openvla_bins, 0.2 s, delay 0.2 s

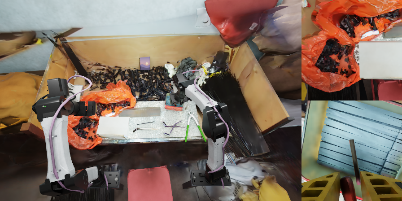R 153 10 1046, -15 34 93, 98 -10 20, 19. L -317 35 748, -3 6 100, 100 0 2, 94. Camera 972, 0 -51 -86

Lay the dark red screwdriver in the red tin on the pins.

127 129 129 127 128 128 0 128 128 128 128 128 128 255
